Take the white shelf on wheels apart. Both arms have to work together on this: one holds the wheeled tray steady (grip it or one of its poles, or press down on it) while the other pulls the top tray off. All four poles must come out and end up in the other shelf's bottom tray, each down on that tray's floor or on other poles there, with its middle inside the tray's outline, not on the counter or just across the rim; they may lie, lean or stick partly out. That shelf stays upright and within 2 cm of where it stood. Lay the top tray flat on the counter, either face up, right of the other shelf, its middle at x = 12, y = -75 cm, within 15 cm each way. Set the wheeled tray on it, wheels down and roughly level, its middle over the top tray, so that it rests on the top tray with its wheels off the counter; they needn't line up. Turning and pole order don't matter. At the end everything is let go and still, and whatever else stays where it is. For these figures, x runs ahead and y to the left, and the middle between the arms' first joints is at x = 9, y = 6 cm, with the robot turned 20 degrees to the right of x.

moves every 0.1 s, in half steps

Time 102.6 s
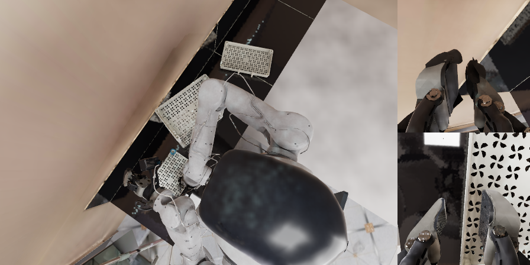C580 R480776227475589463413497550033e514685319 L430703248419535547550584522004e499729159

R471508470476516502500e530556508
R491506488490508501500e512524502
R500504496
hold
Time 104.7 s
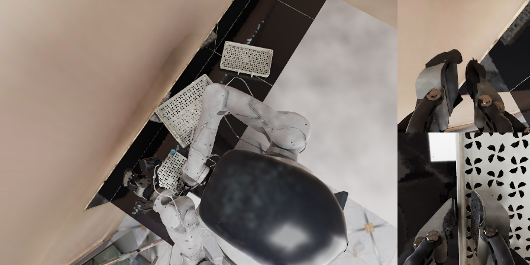C580 R478785226473587458417501556015e518695319 L430703248419535547550584522004e499729159

R500504491499498502485
R502500492499498502485
R501500494500498500494
R501498494
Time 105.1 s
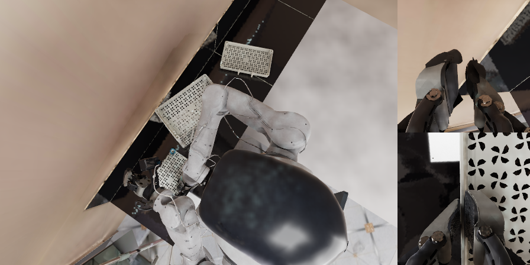C580 R477786225472586458417500555004e518695319 L430703248419535547550584522004e499729159

R501486494
R503474495
R500468496
R494476499
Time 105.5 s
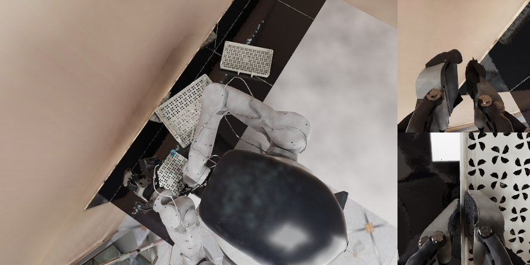C580 R479782224474586457416501554004e517694319 L430703248419535547550584522004e499729159

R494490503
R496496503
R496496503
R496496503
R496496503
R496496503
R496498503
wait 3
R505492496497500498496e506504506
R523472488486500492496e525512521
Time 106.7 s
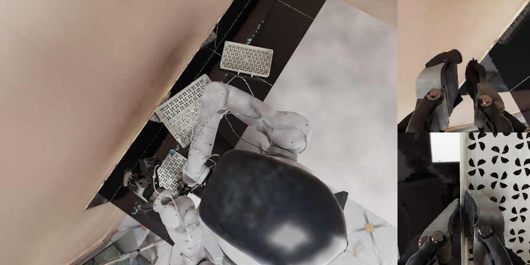C580 R479780224474586456416503555004e519694321 L430703248419535547550584522004e499729159

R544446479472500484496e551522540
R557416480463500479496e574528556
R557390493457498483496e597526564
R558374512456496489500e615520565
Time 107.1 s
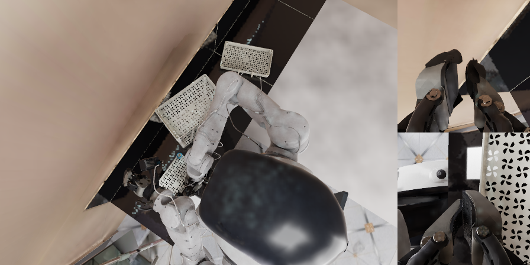C580 R488764221484576436417524550000e531697330 L430703248419535547550584522004e499729159

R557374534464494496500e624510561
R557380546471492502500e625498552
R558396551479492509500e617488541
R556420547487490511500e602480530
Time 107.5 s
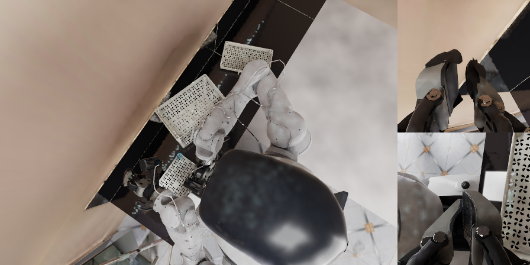C580 R501737230488559420412532536000e557697341 L430703248419535547550584522004e499729159

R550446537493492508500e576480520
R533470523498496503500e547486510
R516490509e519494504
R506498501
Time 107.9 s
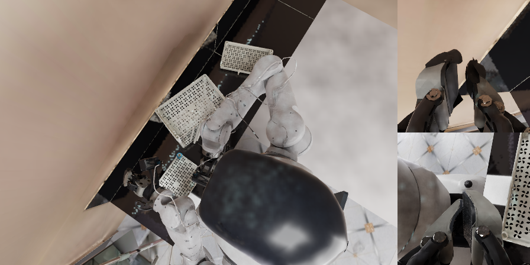C580 R506731235488557419411530534000e567694344 L430703248419535547550584522004e499729159

R504502497
R504502497
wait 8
R500492500500498500534
R500484500500498500534
R498484499499500502525
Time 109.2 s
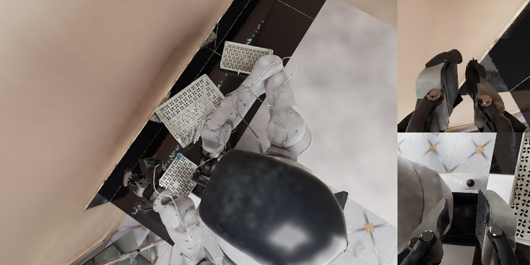C580 R507730234490557419411531533030e566694344 L430703248419535547550584522004e499729159

R497492498499500502506
R497496501
R497496501
R496498500
R496498500
R497498501
R497498501
R497498501
R497496501
R497496501
R497498501
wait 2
R494502499e494502499
R483516493504502497500e478510494
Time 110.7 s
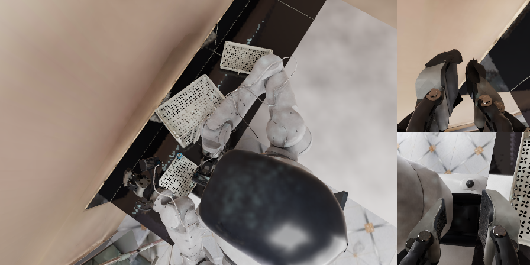C580 R506730234489558419411531533033e565694343 L430703248419535547550584522004e499729159

R473534483508504493500e452520487
R467550470513504489500e428528478
R464566462518502485500e408530467
R465580455524500486500e395526455
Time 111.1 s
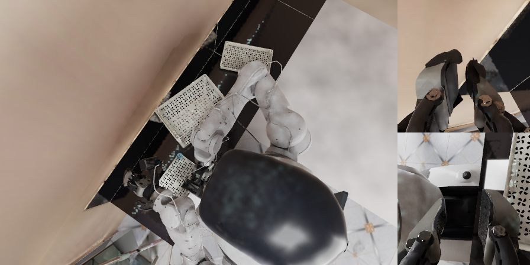C580 R499742229492567426415534540033e551699338 L430703248419535547550584522004e499729159

R467590452531498485500e385518442
R474594453537498487500e381510431
R477594459542498491500e383498423
R479590468546496496500e390488415
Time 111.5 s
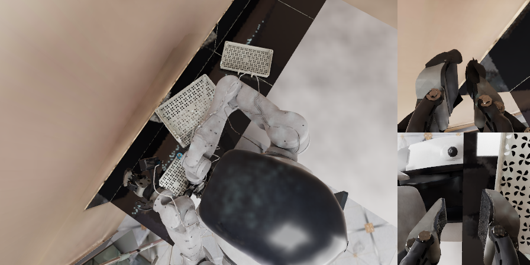C580 R494762222498585448418529550033e528700325 L430703248419535547550584522004e499729159

R478580478548496500500e400482409
R475566488546498503500e413476410
R474552497542498507500e430472417
R473538503535500511500e446474428
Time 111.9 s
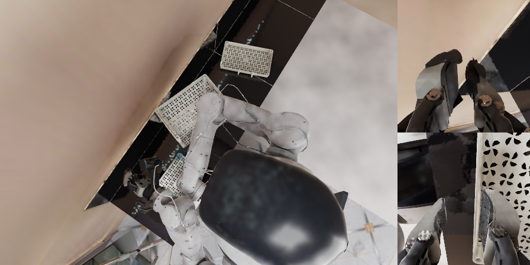C580 R489775221496597477418510556033e512696309 L430703248419535547550584522004e499729159

R477524503528500511500e462478444
R486512501517498507500e477486464
R494504499506498501500e491494483
hold
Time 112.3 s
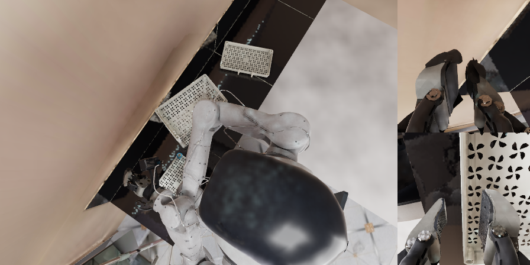C580 R486778222493599487418501557033e508694303 L430703248419535547550584522004e499729159

hold
R500498496
R500498496
hold
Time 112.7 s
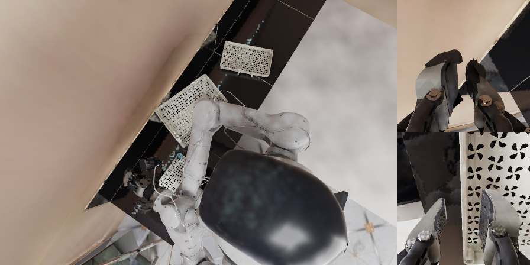C580 R486778221493599487418501557033e508694302 L430703248419535547550584522004e499729159

hold
R499510497500500500491
R499520497500500500491
R501524498500500500494
R504522497
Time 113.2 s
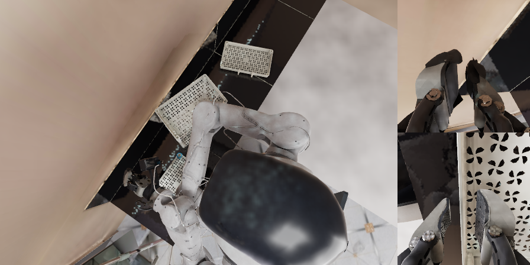C580 R486781221493599488418501557024e508695301 L430703248419535547550584522004e499729159

R502520497
R502520497
R501512498
R503512499499500502490
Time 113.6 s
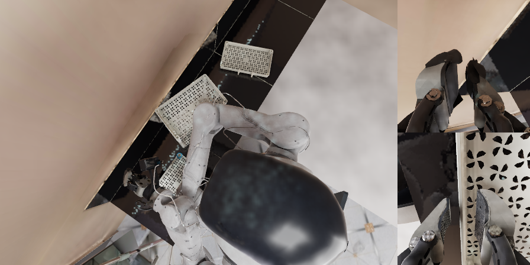C580 R486784221492599488418501557023e509697301 L430703248419535547550584522004e499729159

R502512497499500502490
R503514499500502500494
R500512500
R501508498500500500485
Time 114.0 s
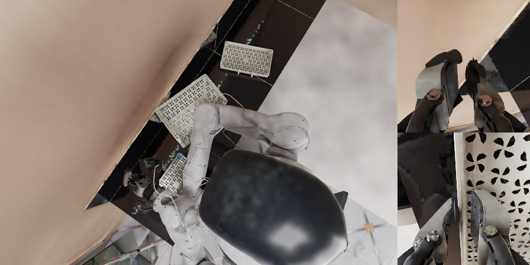C580 R486786221492599488418501557010e509698300 L430703248419535547550584522004e499729159

R502506497500500500485
R502502497500500500494
hold
R503490499
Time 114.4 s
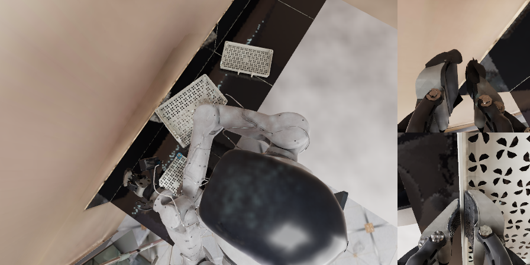C580 R486786221492599488418501557004e509698300 L430703248419535547550584522004e499729159

R503478499
R498470499
R495482502
R496494503
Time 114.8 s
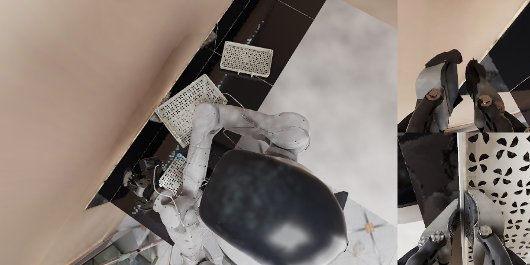C580 R486782220492599488418501557004e508696300 L430703248419535547550584522004e499729159

hold
hold
hold
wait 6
R506496501497500496496e503502506
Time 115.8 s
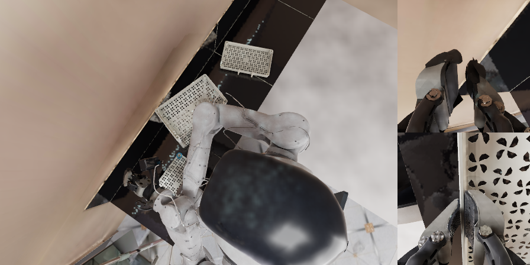C580 R486782221493599487418501557004e509696302 L430703248419535547550584522004e499729159

R521484503491504488496e514506524
R538464505482508479496e528514548
R551442511475512472496e545520567
R556420518468514471496e561520583
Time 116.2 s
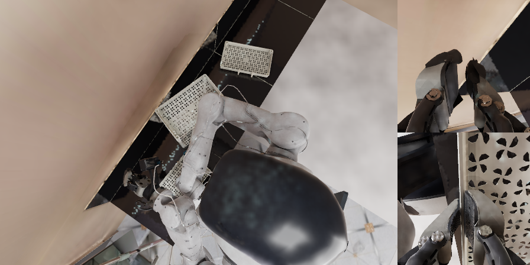C580 R495773223507596474424522561004e516698312 L430703248419535547550584522004e499729159

R554402530463514472496e577518591
R551388545461512476496e594512594
R549382560464510482496e605504591
R552382571469508490496e611496583
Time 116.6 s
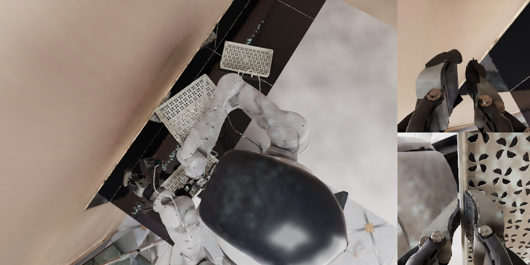C580 R506749233520584449434549557004e534700330 L430703248419535547550584522004e499729159

R556392575477506496496e616486572
R559408575484502500496e611478560
R559426566489498503496e600474547
R555444554495498504496e584474534
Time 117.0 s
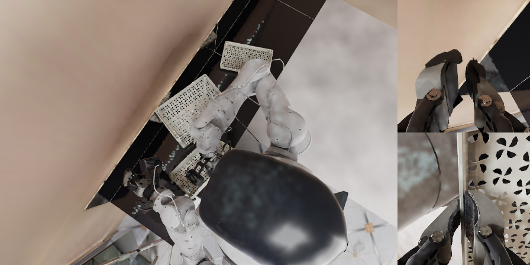C580 R516732246520578441435555552004e553696341 L430703248419535547550584522004e499729159

R546462540e565476523
R528478523499498502496e539484513
R511492509e516494504
hold
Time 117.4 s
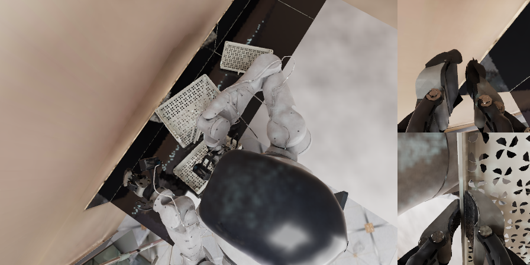C580 R522727251519578441433554551004e563692344 L430703248419535547550584522004e499729159

hold
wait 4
R503504504e506498501
R506514515502504497496e522492506
R513526530501508494496e543482508
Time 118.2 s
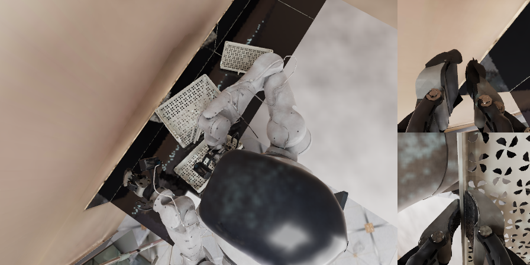C580 R523728252519578441434555551004e564692345 L430703248419535547550584522004e499729159

R523536545502512492496e565472511
R535546556503516486496e581460511
R548550566504516484496e588448506
R562550574505518482496e596434501
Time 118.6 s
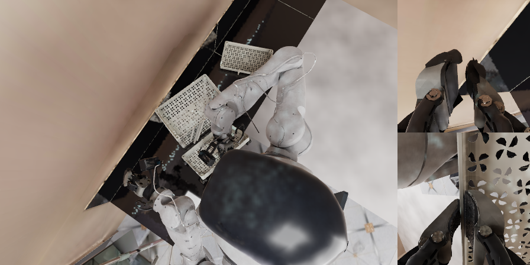C580 R532737265520578440444559558004e582682346 L430703248419535547550584522004e499729159

R573546578506520481496e598418493
R587540579506520478496e594408484
R593528575507522479496e586400473
R595518572506522481496e575392464
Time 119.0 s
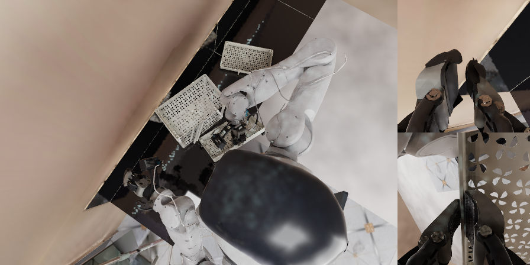C580 R546744278522577440459563566004e599666343 L430703248419535547550584522004e499729159

R603508565507520479496e558388457
R600498559507520479496e544394454
R590490548506518481496e529402452
R579486540506514485496e518416455
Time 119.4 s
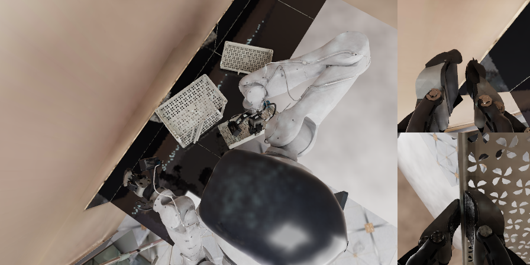C580 R567743291525576440478565573004e609643334 L430703248419535547550584522004e499729159

R566484530505512487496e509430459
R547486522504510489496e503448470
R528492511503506495496e501470482
R510498506e500488491
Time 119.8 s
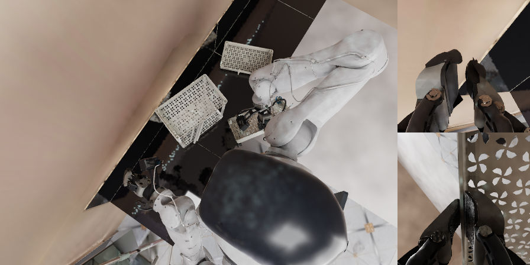C580 R575740294526576441485564576004e610634328 L430703248419535547550584522004e499729159

hold
hold
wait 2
R500508532511508497496e505498496
R506520616538526489496e517494482
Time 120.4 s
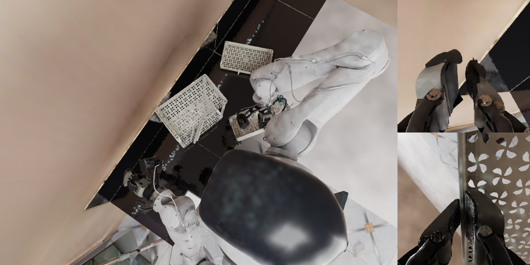C580 R576742300525580445491559580004e611633326 L430703248419535547550584522004e499729159

R521520707565548482496e530492467
R543498749578562480496e538492457
R562476725570562482496e538496457
R553472647545544489496e527500469
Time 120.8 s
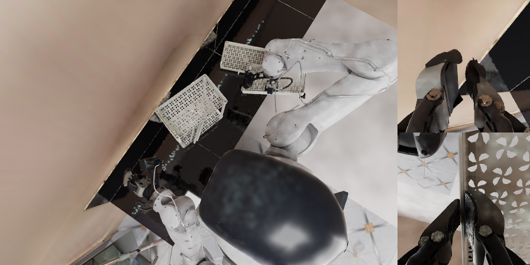C580 R585741343522595478531514594004e617631320 L430703248419535547550584522004e499729159

R524484559518520496496e511502488
R505496512503506499496
hold
hold
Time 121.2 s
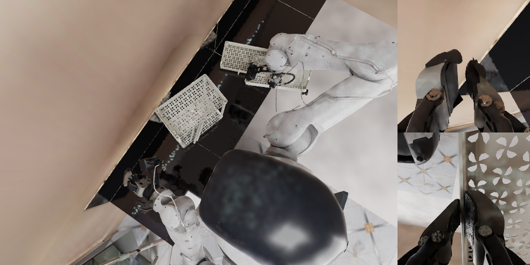C580 R587740347522596481537510592004e618632318 L430703248419535547550584522004e499729159

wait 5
R494502506502502501496e501504503
R484510521504510505496e498512512
R467522543508518509496e495524525
R450534564511528513496e490538538
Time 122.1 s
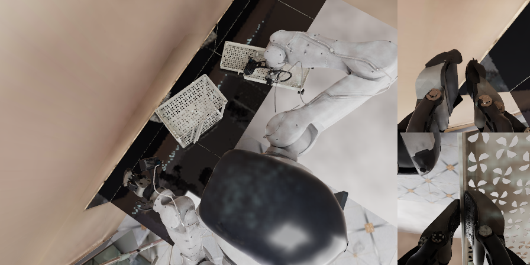C580 R584742352518597483544507590004e618633320 L430703248419535547550584522004e499729159

R438542582514538517496e485550547
R429548598515544518496e480558553
R427552610518550517496e473566556
R424556618518554517496e466574557
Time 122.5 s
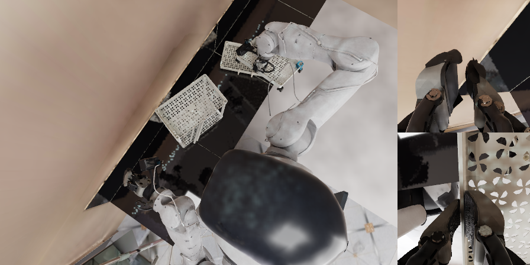C580 R571751372503600492570504571004e614645330 L430703248419535547550584522004e499729159

R426558619516556516496e458578554
R433560616515558513496e449580549
R439560608516560509496e443578544
R448560597513558505496e439576539
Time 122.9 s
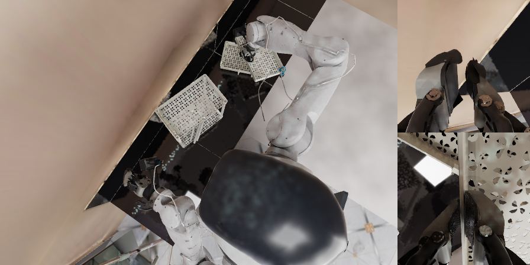C580 R557764398494600507595504529004e603662341 L430703248419535547550584522004e499729159

R454558582510554503496e436572533
R464554567507550499496e435566526
R469548551505544498496e437556518
R475542536504538497496e445548513
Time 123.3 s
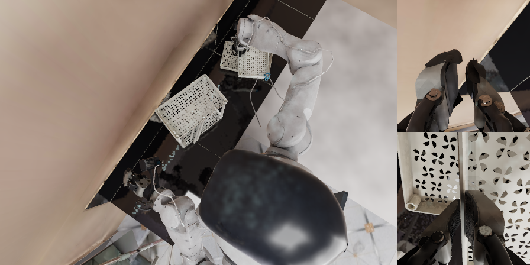C580 R551774412498599513600503494004e591674346 L430703248419535547550584522004e499729159

R483536522502530497496e455540507
R488528514502522497496e466528504
R490518506501512498496e478516502
R493508501e490508501
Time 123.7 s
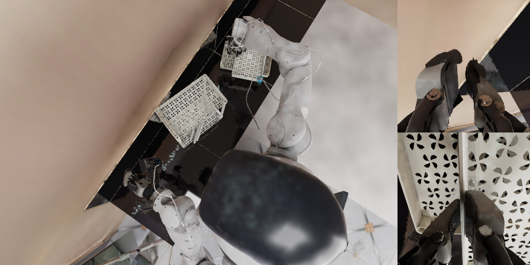C580 R549779414502599514598501480004e585679347 L430703248419535547550584522004e499729159

R495502502
R497502501
R498504499
R497504498
R497504498
R495502497
R495502497
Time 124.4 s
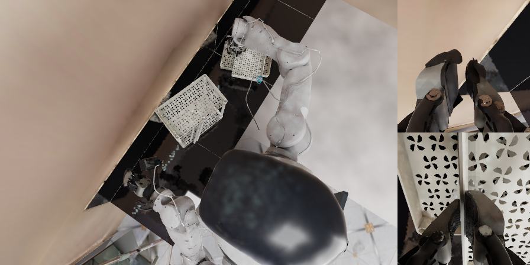C580 R549779414502599514598501480004e585679347 L430703248419535547550584522004e499729159

R496502500
hold
hold
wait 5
R500512500
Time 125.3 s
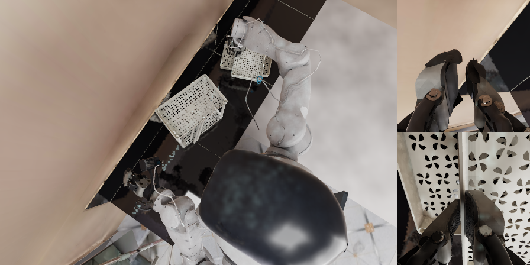C580 R549779414502599514598501480004e584680347 L430703248419535547550584522004e499729159

R500524500
R500530496
R502520497
R504508497501502498515
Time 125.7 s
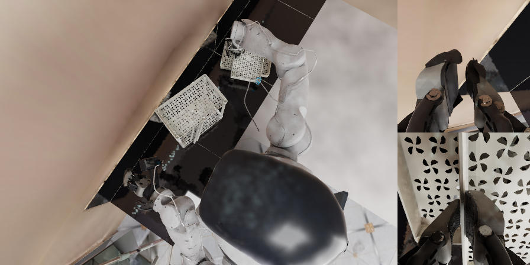C580 R548783414502599515598501480005e582682347 L430703248419535547550584522004e499729159

R503504499501502498515
R501502498500500500517
R501500498500500500508
R501488498498500499513
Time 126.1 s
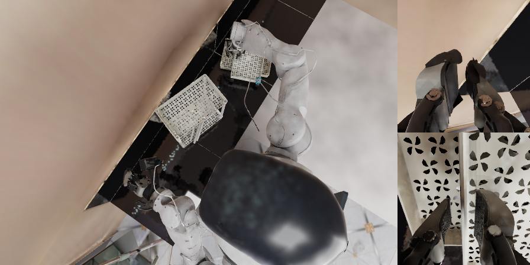C580 R548783414502599515598501480025e583682347 L430703248419535547550584522004e499729159

R503476499498500499510
R503466502500500500506
R510464506
R509464505
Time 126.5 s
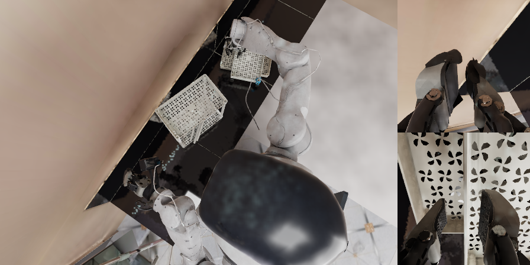C580 R547779413502599514598500481032e585679347 L430703248419535547550584522004e499729159

R507464504
R507464504
R508464507
R508476507
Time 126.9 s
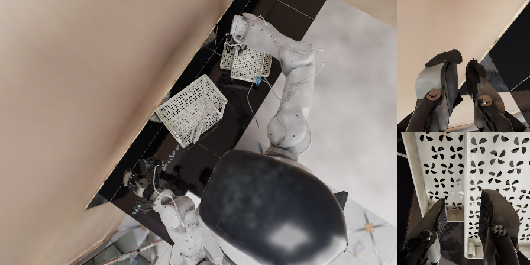C580 R547773414502599514598500481032e587677347 L430703248419535547550584522004e499729159

R507486504
R508494502
R510494503
R510494503
R509494505
R509494505
R507494504
R508496502
R508496502
R508496502
R510496503
R510496503
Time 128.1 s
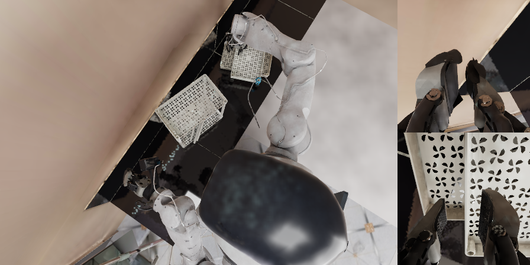C580 R547772414502599514598501481032e587676347 L430703248419535547550584522004e499729159

R507496504
R507498504
R506498501
R506498501
R505498503
R507498504
R506498501
R504498500
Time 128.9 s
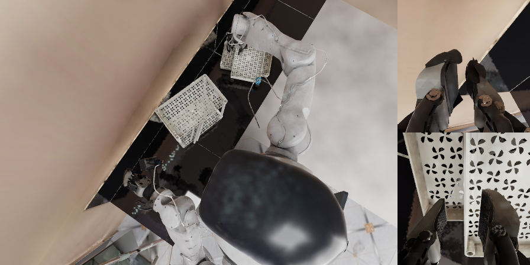C580 R548772414502599514598501481032e587676347 L430703248419535547550584522004e499729159

R504498500
R505498503
R505498503
R506498501
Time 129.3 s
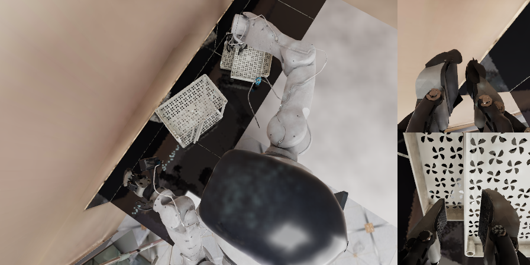C580 R548772414502599514598501481032e587676347 L430703248419535547550584522004e499729159

R506498501
R506498501
R505498503
R505498503
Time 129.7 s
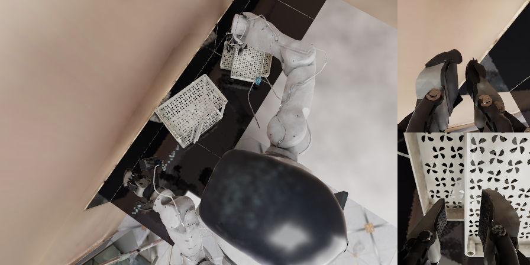C580 R548772414502599514598501481032e587676347 L430703248419535547550584522004e499729159

R506498501
R506498501
R505498503
